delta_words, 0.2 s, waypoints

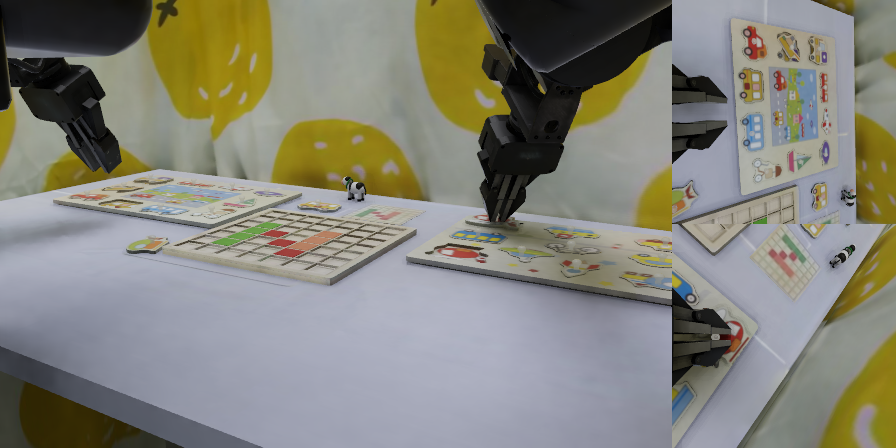R 206 186 801, -9 87 49, 99 2 15, 7. L -304 131 838, 26 87 43, 85 0 -52, 20. Camera 218, 0 25 97, 100 0 0

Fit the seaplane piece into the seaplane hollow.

R left 1 up 4 close 7 L right 0 open 2
